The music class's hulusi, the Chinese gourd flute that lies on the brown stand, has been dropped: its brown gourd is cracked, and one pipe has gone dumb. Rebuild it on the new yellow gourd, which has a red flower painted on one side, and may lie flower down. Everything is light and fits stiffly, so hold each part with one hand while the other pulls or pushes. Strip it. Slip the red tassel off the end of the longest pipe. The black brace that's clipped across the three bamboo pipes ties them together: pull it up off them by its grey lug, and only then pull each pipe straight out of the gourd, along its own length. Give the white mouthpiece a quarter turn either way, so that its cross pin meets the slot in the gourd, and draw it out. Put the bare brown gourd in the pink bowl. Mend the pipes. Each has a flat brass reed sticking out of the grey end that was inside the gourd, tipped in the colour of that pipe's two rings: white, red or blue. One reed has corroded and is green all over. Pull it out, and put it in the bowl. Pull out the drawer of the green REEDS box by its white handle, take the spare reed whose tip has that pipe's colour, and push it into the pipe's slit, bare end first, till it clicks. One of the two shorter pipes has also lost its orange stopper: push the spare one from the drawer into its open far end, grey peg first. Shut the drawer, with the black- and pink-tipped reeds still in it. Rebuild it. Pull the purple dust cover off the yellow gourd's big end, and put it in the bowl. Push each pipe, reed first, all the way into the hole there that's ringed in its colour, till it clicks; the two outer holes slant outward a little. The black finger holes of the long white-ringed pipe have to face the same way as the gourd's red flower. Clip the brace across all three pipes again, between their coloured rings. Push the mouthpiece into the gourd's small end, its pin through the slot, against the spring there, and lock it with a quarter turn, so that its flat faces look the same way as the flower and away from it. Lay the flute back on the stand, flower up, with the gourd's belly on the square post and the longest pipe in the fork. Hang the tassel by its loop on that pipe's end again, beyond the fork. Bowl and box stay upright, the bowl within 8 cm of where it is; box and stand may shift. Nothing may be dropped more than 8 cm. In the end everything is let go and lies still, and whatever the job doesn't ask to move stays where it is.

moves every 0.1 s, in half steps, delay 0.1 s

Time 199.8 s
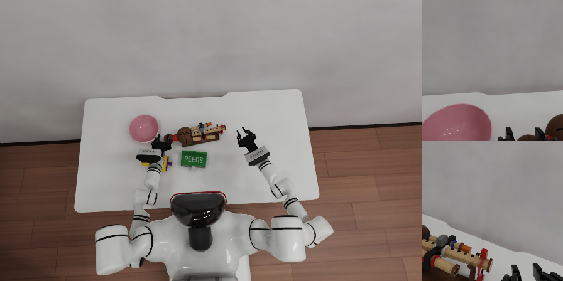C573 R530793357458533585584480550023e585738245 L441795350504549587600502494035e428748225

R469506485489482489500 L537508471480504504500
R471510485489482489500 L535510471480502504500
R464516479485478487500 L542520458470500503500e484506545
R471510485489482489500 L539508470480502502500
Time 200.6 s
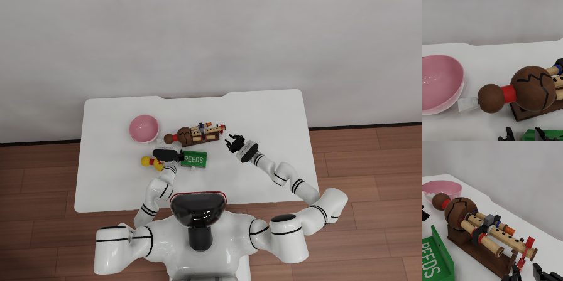C573 R516798349444555562563480575023e596724266 L457802334503578562600502493035e425749239

R468518479487478489500 L536524457472500503500
R473510485491480491500 L540520464476502500500e500492562
R477510486491480491500 L533520467478502502500e499490558
R471514483489478489500 L534530457474502504500
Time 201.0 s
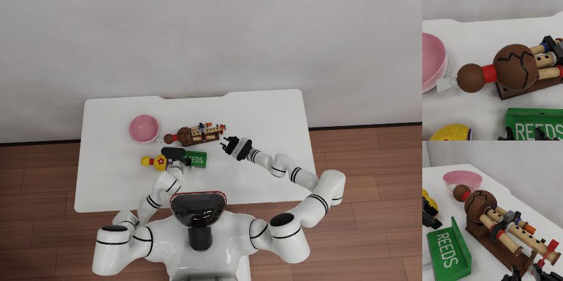C573 R510801345440563549551483585023e594715280 L464807326502588547600501493035e426748250

R471510487491480491500 L536528459476502502500
R469512483489476491500 L536528461476500500500e507484551
R470516481487474491500 L532528461476500500500e507482551
R475510490493478491500 L521522474484502502500
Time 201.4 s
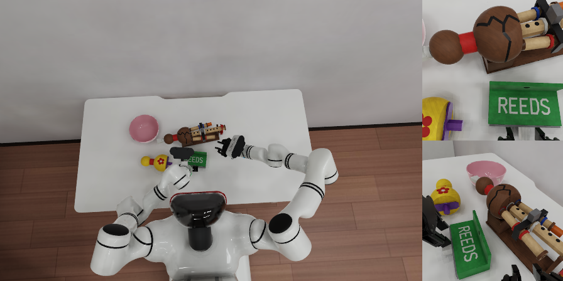C573 R504804341437571533536490593023e586705294 L472813317503595530600499492035e428745260

R475512486495478491500 L507510489494502501500
R473512485493478493500 L504502496e486488523
R473508487494478495500 Le479484530
R481506490496484496500 L497500506
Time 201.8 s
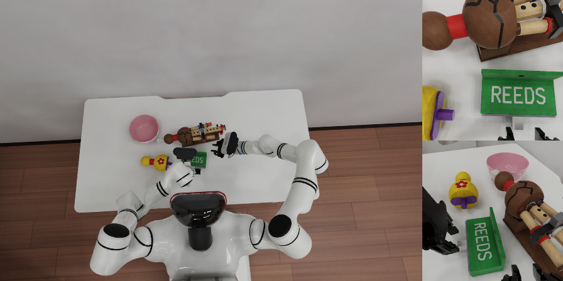C573 R498806338437575519522495597023e577702301 L474815314503597525600499492035e427744265

R485506493496488498500
R487506493496490498500
R488506495496492498500 Le481480532
R489506493496490498500 Le478476540
